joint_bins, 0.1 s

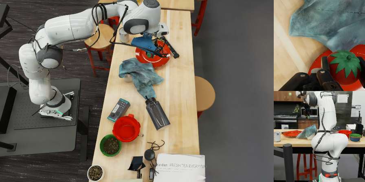R joints 11 17 -2 -76 0 97 -43, 657 110 216, 6 -1 -100, -79 61 -5, 39. Camera 527 -544 1040, 3 45 -89, 100 -8 0

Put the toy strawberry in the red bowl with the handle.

126 124 127 124 128 127 129 1
